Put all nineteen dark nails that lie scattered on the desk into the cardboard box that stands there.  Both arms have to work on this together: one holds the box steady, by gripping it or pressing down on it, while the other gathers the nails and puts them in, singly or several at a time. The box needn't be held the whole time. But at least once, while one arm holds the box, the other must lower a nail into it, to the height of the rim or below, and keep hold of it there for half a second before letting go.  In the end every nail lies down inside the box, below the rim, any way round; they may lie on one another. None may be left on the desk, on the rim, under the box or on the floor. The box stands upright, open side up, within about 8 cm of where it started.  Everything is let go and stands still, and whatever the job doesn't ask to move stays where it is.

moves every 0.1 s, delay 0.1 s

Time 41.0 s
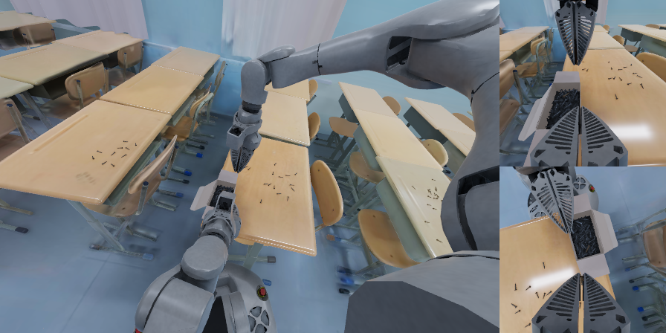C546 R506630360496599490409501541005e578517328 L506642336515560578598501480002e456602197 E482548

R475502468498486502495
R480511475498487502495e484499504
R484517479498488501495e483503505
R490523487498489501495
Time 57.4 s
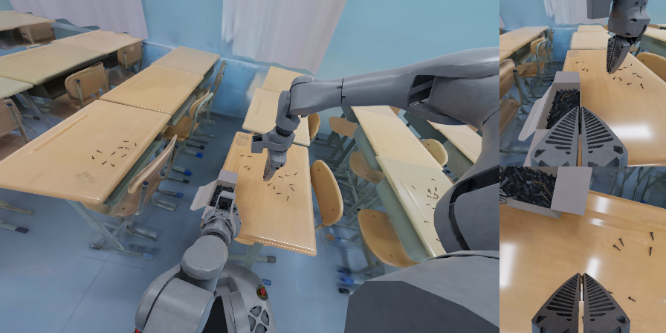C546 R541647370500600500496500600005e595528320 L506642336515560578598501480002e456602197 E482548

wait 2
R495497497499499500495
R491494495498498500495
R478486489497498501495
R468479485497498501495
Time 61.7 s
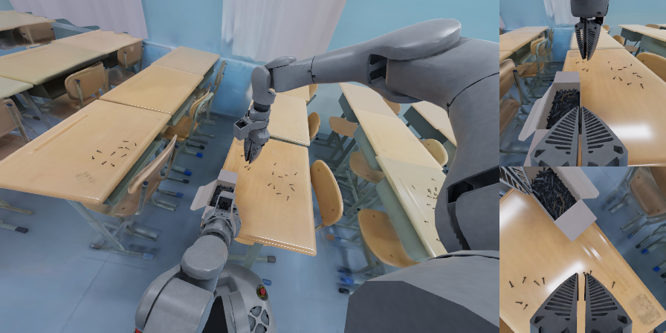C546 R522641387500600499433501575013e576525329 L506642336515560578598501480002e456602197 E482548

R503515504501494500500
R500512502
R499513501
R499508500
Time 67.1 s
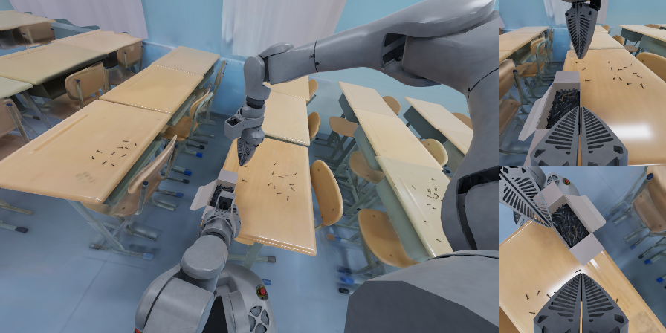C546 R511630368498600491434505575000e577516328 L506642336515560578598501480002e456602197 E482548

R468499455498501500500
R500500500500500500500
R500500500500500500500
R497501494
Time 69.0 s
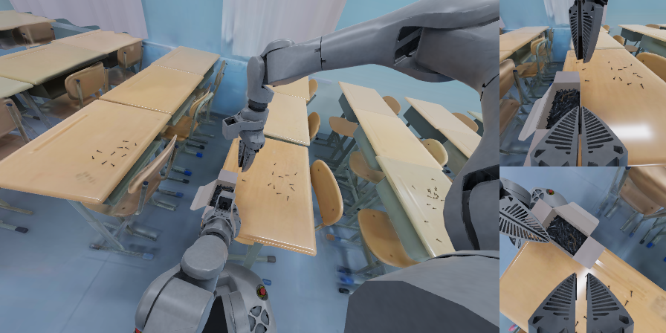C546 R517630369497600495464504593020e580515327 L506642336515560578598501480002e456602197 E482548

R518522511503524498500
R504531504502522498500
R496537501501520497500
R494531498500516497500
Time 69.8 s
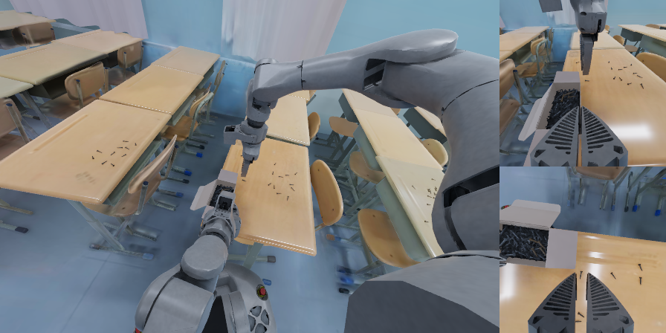C546 R518646372500600501506499600020e576528329 L506642336515560578598501480002e456602197 E482548

R501505499
hold
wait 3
R500507498
R499512498
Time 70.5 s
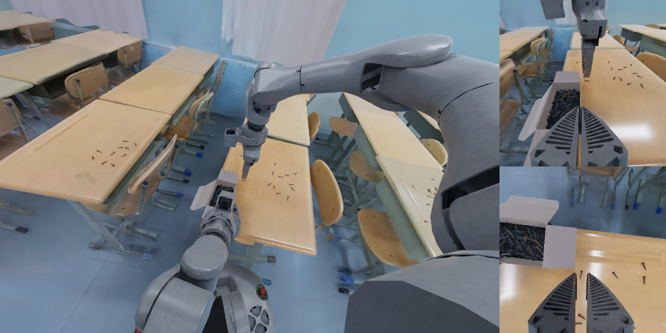C546 R518647372500600500507500600020e575530329 L506642336515560578598501480002e456602197 E482548

R499511498
R499510499
R499510500
R499507500
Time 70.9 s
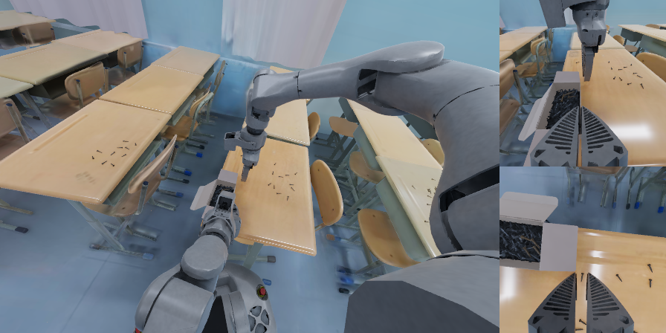C546 R518652372500600500507500600020e575532329 L506642336515560578598501480002e456602197 E482548

R499505500
R499505501
R499505501
R500504501
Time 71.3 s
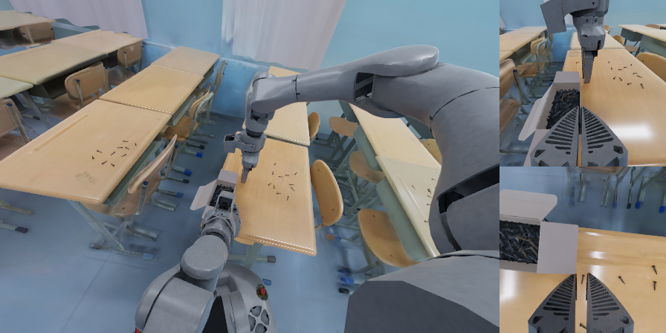C546 R518653371500600500507500600020e575533329 L506642336515560578598501480002e456602197 E482548

R500503501
R500502501
hold
hold
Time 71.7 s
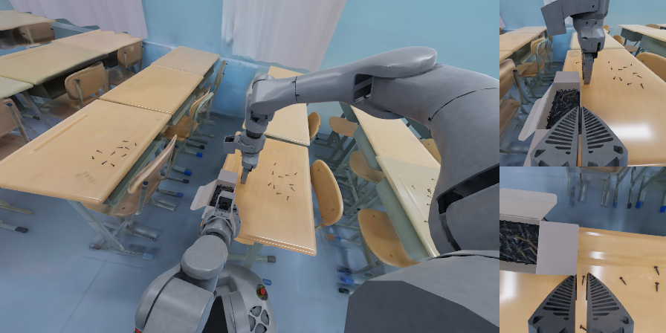C546 R518654371500600500507500600021e575534329 L506642336515560578598501480002e456602197 E482548

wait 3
R500500502500499500479
R500500502500499500479
R501501501500500499494
R501501500500500499495
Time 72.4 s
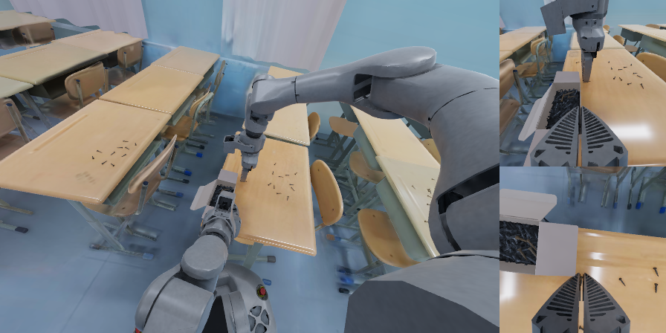C546 R517654372499600500506500600005e574534329 L506642336515560578598501480002e456602197 E482548

R501501500500500500495
R502501499500500500495
R501499499
R501497499
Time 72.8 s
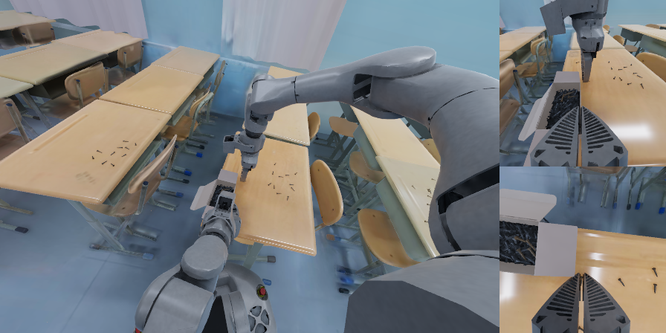C546 R517654372499600500506500600005e574533329 L506642336515560578598501480002e456602197 E482548

R501492499
R501486500
R501483500
R501483501
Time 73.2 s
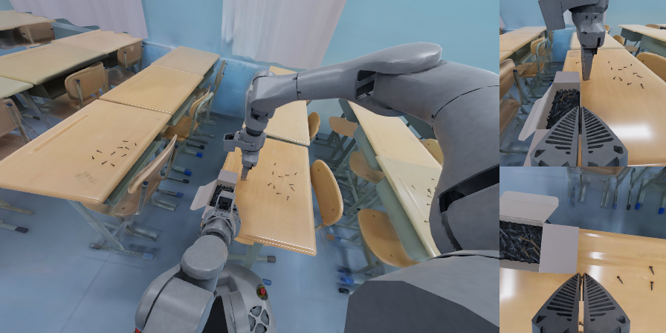C546 R517650372500600500506500600005e575532329 L506642336515560578598501480002e456602197 E482548

R501489501
R501495500
R501498499
hold
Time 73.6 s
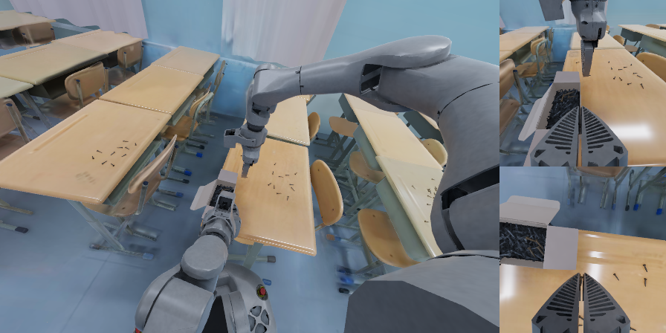C546 R517647372500600501506500600005e576529329 L506642336515560578598501480002e456602197 E482548

hold
R504494499499499499495
R507489498
R508474501501497500495
R511463501501496501495
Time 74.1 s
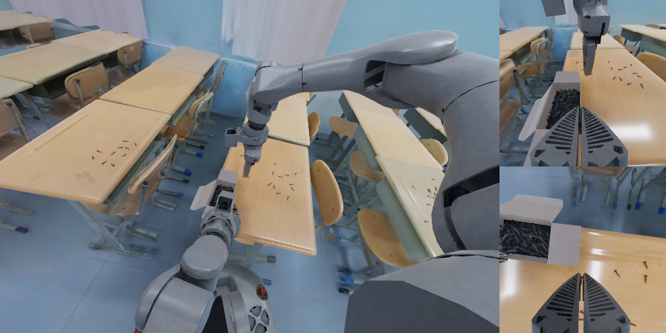C546 R520643370501600499504501600005e577526329 L506642336515560578598501480002e456602197 E482548

R502463499501496501495
R491468497501496501495
R476481485501495500495
R464489475501495500495
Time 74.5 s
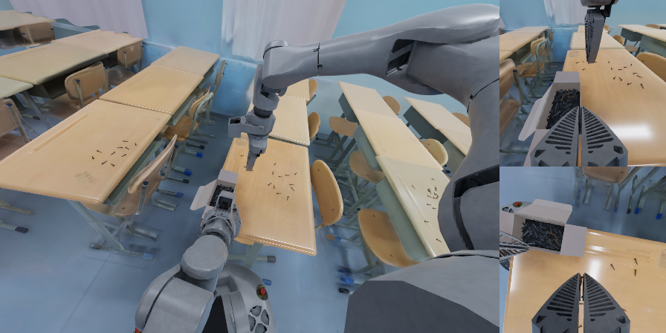C546 R517631368500600500499500600005e578520328 L506642336515560578598501480002e456602197 E482548

R458497468500494500495
R459501465499494499495
R465508470500495499495
R472515476500495499495
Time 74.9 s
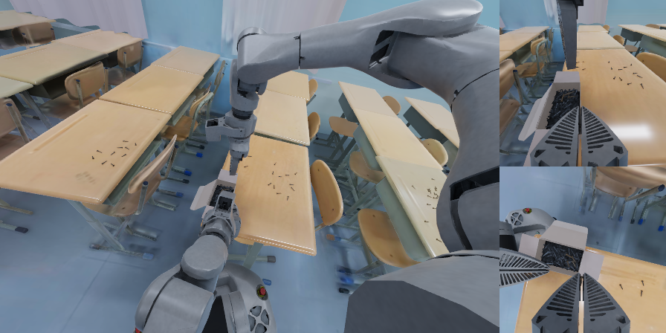C546 R501630356500600501492499600005e570520330 L506642336515560578598501480002e456602197 E482548

R483526483499495499495e481506503
R488532489499496500495e485507502
R490524497501496501514
R495519498500497501509
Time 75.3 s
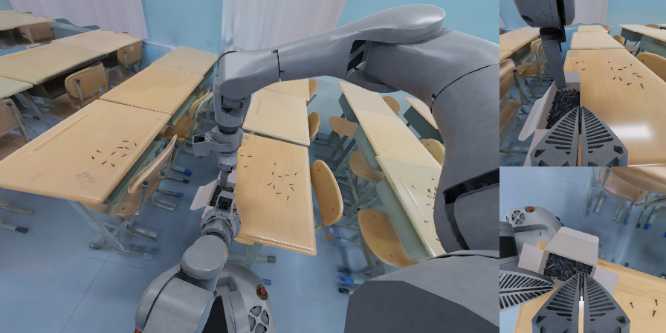C546 R496640351500600500486500599006e564523331 L506642336515560578598501480002e456602197 E482548

R498511499500498500507
R498505499
R498501500
hold
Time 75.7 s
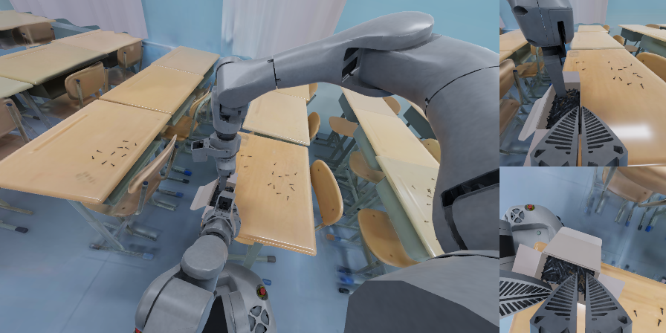C546 R496643351500600500485500599013e563525331 L506642336515560578598501480002e456602197 E482548

R499501501
R499501501
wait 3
R499495501500499501500
R499489501500497501500
R501478503500495500500
R502470505500495500500
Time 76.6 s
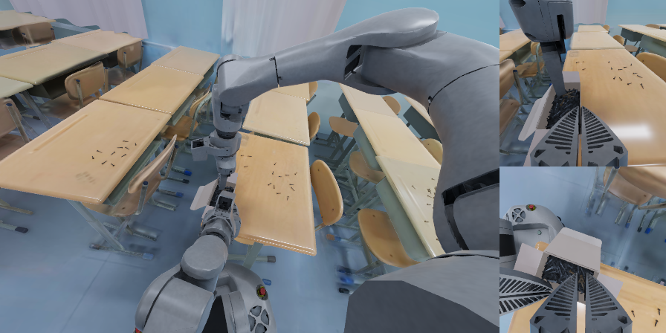C546 R496640351500600500481500598013e564522331 L506642336515560578598501480002e456602197 E482548

R505471514500494500508
R510477520500493500508
R513485528501492501506
R516491533501492501500
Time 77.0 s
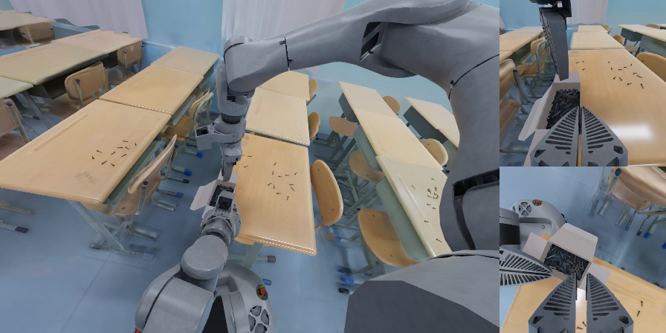C546 R500632358500600500471500596020e567515330 L506642336515560578598501480002e456602197 E482548

R521495540500492501500
R524496546500492501500
R524500544500492501500
R521503539500492501500
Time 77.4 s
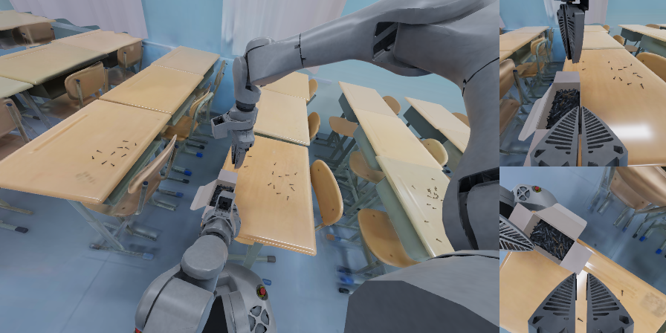C546 R510631375500600500459500591021e571515329 L506642336515560578598501480002e456602197 E482548

R519514533499493500500
R518522529499493500500
R515529522499493500500
R513532518499494500500
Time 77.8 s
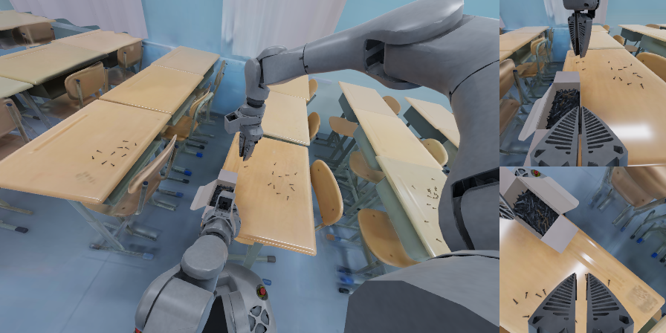C546 R517637388499600501450499586021e571521330 L506642336515560578598501480002e456602197 E482548

R509525511499495500500
R507517506499496499500
R503513502
R501514499
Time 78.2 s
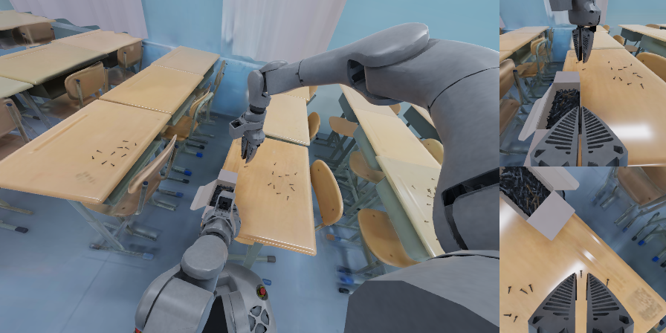C546 R519645392500600500445500584021e570527330 L506642336515560578598501480002e456602197 E482548

R501509498
R501504499
hold
hold
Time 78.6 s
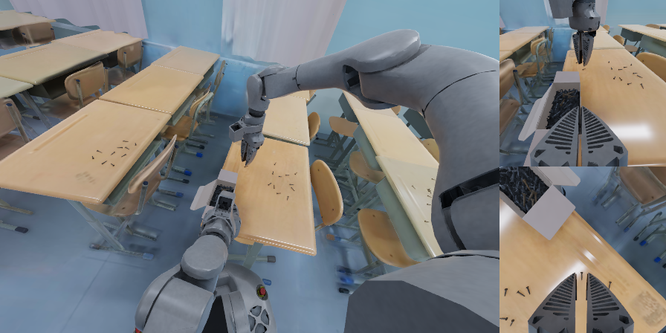C546 R520647392500600500445500584021e569530330 L506642336515560578598501480002e456602197 E482548

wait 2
R501506500
R501511500
R501510500
R501509500
R501509500
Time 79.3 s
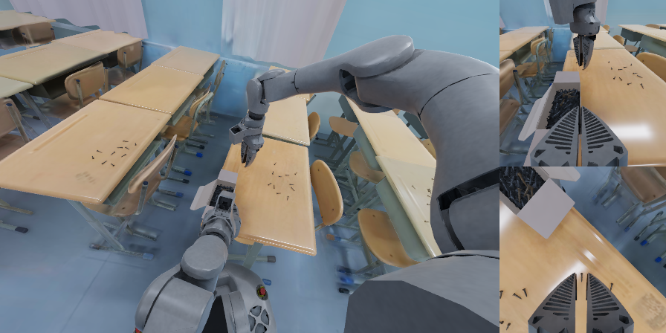C546 R520651392500600500445500584021e568531330 L506642336515560578598501480002e456602197 E482548

R500507499
R500505499
R500505500
R500504500
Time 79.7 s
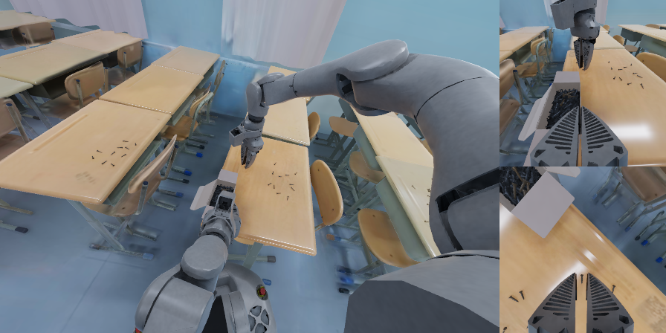C546 R520653392500600500445500584021e568533330 L506642336515560578598501480002e456602197 E482548

R499503500
R499502500
hold
R499501500500500501496
